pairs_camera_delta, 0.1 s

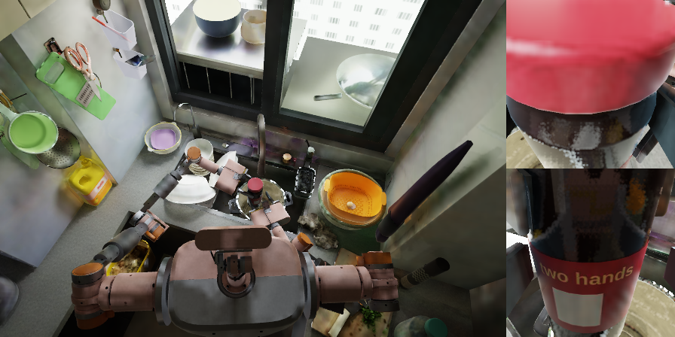R 24 129 1292, -40 -65 65, 92 -32 24, 78. L 3 89 1275, 88 46 9, -35 77 -53, 67. Camera 1507, 2 -56 -83

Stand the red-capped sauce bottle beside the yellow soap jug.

R: position x=+18 y=+32 z=-9 rotation rx=-6.9 ry=+2.5 rz=-1.2 | L: position x=-14 y=-12 z=-18 rotation rx=+0.1 ry=+0.4 rz=-0.8 grip=-17
